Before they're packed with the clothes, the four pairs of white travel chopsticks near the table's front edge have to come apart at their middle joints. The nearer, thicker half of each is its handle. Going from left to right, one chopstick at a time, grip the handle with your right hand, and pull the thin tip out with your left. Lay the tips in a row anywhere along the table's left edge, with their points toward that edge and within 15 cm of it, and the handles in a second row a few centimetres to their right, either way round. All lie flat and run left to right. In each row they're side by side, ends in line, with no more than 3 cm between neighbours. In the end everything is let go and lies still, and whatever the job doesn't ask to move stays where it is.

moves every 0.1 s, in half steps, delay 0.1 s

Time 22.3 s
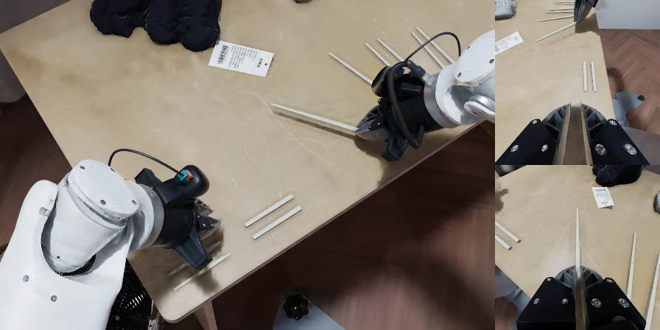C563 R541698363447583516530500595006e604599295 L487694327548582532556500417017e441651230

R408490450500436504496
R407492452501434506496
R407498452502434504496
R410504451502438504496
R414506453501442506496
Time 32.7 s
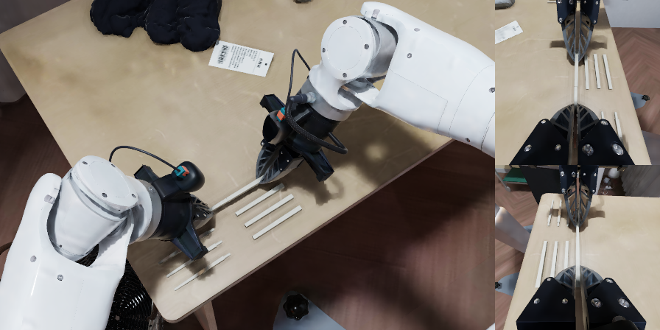C563 R505701346452582468445500583006e583622306 L485702332547582532556500417004e443649233

L499500497
L496498495
L479498485
L465500476
R502506501 L457506471
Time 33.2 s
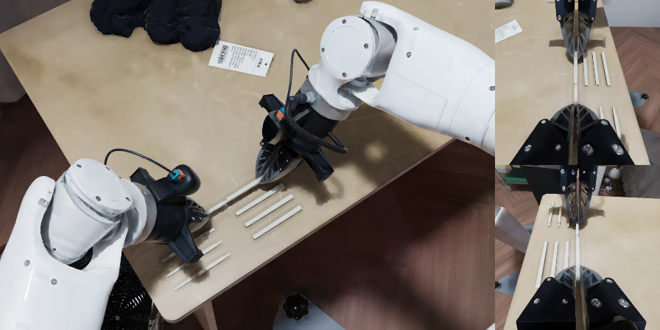C563 R505701346452582468444500583006e583622306 L483702330548582532556500417004e442650232

R502512501 L457508471
R500516500 L468508480
R498516496 L483508489
R499514497e494496506 L496506495
R499512497e494494506 L499506497
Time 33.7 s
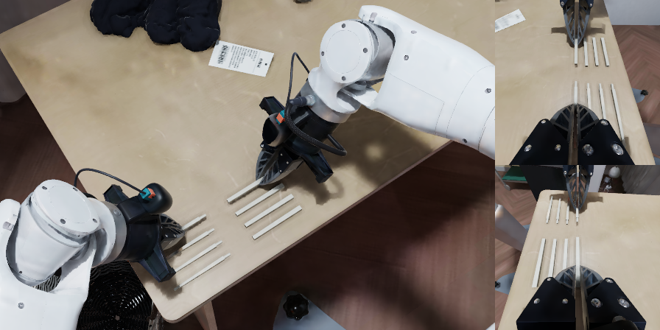C563 R505703346452582468444500583006e582622307 L475704325547582532556500417004e437651227

R502506501500500500514 L500504500501500498515
R502502501500500500513 L500502500500498500515
R502500501498500499509 L501500498500498500511
hold
R500488500 L503484499
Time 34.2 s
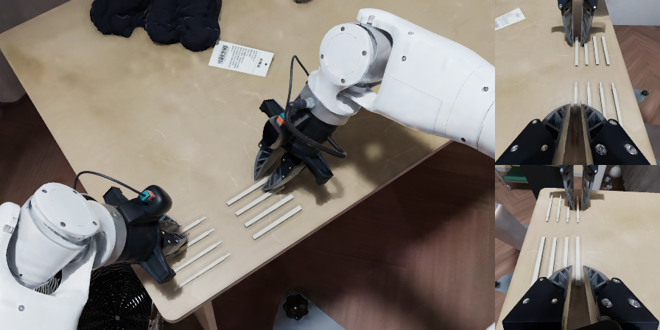C563 R505704346453582468444500583017e582621307 L475704325547582532556500417018e437651226

R499476497 L500470500
R517464511500510500500 L504460512
R532460520502522501500 L507456523
R565470536501540498500 L515460533
R587480542498552499500 L518470535
